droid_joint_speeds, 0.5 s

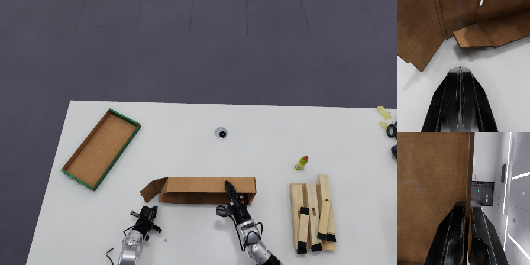R joints -6 -22 35 -21 -71 21 11, 341 -41 147, 93 37 -4, 5 0 100, 3. L joints 13 44 -3 -6 -31 20 -20, 288 219 12, 77 -32 -55, -38 -93 1, 0. Camera 42 37 1137, 45 2 -89, 1 -100 -2

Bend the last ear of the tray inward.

[0.00, 0.00, 0.00, 0.00, 0.00, 0.00, 0.00, 1.00, -0.20, -0.10, -0.06, -0.09, -0.01, 0.20, 0.17, 1.00]
